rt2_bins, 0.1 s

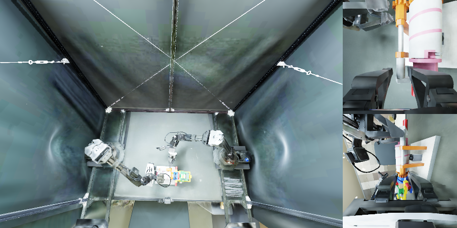R -79 -9 114, -92 24 -31, 31 -3 -95, 29. L -110 101 110, 39 -37 -85, -90 3 -43, 25. Camera -196 16 1252, 43 -2 -90, 1 -100 3

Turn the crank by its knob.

0 132 117 131 126 120 129 135 126 130 132 128 128 128 156
